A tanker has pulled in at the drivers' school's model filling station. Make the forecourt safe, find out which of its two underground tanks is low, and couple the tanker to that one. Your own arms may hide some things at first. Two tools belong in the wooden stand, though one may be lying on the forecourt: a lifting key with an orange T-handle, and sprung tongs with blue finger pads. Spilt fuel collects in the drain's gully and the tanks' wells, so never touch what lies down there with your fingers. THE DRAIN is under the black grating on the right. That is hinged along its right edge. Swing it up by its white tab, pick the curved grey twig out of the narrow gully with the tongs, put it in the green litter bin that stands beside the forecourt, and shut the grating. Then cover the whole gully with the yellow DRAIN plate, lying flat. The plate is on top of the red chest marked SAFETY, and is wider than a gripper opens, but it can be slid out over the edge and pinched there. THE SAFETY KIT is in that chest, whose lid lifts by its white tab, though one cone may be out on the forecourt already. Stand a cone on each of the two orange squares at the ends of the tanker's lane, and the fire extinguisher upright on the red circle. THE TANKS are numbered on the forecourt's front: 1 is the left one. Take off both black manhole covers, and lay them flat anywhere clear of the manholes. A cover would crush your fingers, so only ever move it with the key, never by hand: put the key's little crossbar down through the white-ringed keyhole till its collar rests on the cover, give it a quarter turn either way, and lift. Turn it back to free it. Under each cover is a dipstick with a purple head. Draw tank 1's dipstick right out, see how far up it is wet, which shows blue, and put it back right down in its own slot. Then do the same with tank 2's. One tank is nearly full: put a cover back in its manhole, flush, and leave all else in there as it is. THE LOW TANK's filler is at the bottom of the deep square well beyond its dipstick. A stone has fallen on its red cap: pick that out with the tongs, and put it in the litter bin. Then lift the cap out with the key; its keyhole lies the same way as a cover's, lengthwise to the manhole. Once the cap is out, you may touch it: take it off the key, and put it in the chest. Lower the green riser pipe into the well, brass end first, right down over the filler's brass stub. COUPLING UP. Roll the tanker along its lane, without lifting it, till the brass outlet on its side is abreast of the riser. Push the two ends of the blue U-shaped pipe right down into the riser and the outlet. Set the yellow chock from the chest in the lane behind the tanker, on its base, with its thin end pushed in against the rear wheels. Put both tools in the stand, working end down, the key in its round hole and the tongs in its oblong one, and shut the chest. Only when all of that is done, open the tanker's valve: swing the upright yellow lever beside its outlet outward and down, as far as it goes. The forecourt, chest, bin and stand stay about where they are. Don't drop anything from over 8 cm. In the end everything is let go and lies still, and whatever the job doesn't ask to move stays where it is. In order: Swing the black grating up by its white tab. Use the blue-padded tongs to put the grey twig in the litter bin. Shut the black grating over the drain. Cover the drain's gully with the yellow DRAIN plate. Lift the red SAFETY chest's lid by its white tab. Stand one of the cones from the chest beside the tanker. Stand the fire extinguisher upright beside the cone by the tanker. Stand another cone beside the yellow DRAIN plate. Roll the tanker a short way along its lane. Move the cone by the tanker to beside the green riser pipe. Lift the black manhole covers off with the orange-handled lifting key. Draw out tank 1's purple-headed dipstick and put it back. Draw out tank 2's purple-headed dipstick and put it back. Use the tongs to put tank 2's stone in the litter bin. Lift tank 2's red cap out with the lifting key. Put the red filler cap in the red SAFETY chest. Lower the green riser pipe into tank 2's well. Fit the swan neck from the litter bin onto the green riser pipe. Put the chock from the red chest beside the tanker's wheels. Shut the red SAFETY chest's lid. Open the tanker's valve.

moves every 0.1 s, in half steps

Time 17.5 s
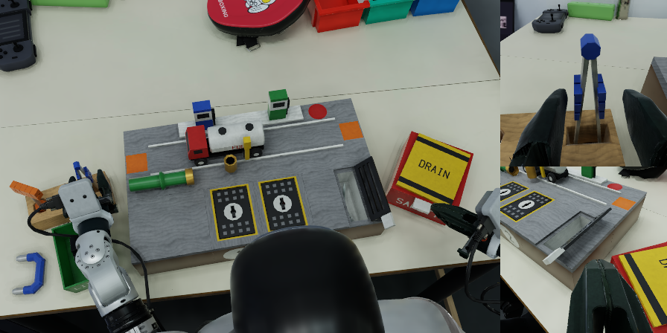C563 R568677324430534563567499575000e580664253 L421690346469517593595500532041e460687264

L491504509
L493502505
L496500501
L496500501500500500474
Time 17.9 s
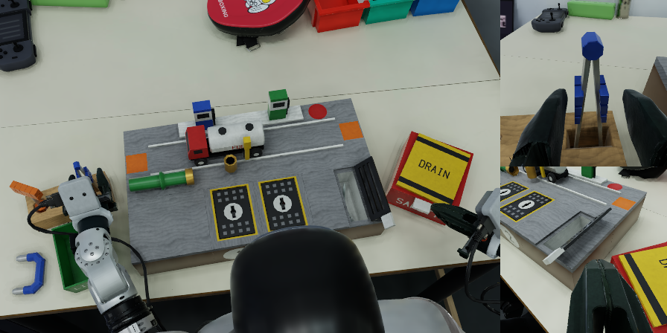C563 R568677324430534563567499575000e580664253 L420691347469518593595500532035e460687265

L496498501500500500474
L496498499500500500486
hold
hold
